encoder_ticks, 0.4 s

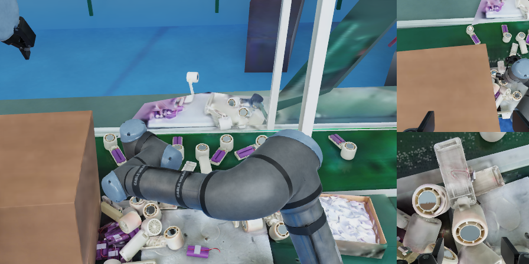R joints -41 -121 -85 -64 83 61, 567 109 122, 9 -7 -99, -22 -97 5, 68. L joints 71 -101 46 -61 -82 -16, 382 342 733, 46 -1 -89, -2 -100 0, 88. Camera -400 -29 1120, 80 -2 -60, -2 -100 0
1578,677,1085,1315,2998,2746,68,2857,893,2572,1357,1119,1863,88

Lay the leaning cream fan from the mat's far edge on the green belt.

1572,636,1046,1400,2998,2740,69,2857,893,2572,1357,1119,1863,88
